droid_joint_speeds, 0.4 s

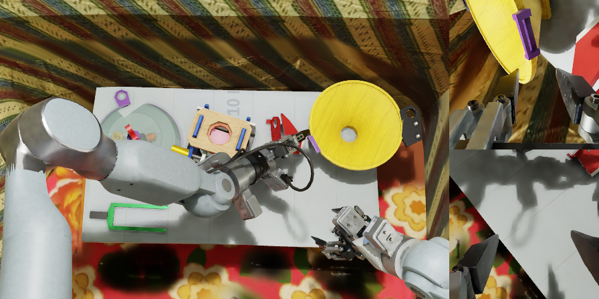R joints 42 11 -129 123 57 -9 1, 299 -200 124, 33 48 -81, 82 -57 0, 72. L joints -15 -78 108 -89 4 36 -17, 499 -145 105, 59 -64 -48, -5 57 -82, 36. Camera 117 -5 1316, 27 2 -96, 7 -100 0

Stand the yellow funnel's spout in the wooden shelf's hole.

[0.00, 0.00, 0.00, 0.00, 0.00, 0.00, 0.00, 0.29, 0.01, -0.02, -0.01, 0.05, 0.00, -0.02, 0.01, 0.64]
